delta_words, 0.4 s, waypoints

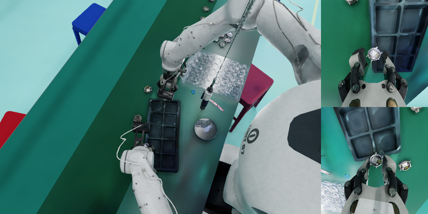R 25 920 464, -12 91 -39, -96 -1 29, 35. L -67 917 204, 3 91 41, 100 0 -7, 44. Camera 962, 0 92 40, 100 0 0

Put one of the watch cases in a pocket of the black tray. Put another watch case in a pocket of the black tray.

R right 16 near 25 ccw 7 close 35 L right 19 down 2 near 29 tipaway 0 close 44
